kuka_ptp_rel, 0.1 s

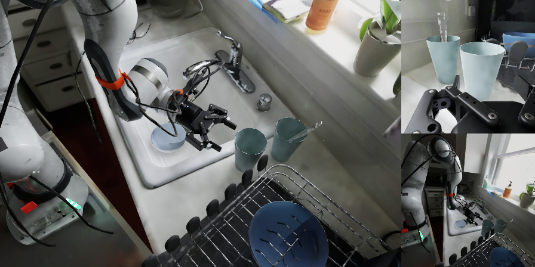R joints -4 18 2 -148 -105 101 -12, 428 -257 285, 24 -96 -13, -97 -24 1, 88. Camera 64 -514 932, 40 41 -82, 72 -70 0

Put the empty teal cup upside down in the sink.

PTP_REL {A1 -0.08, A2 0.04, A3 0.10, A4 0.05, A5 0.03, A6 -0.03, A7 -0.01}
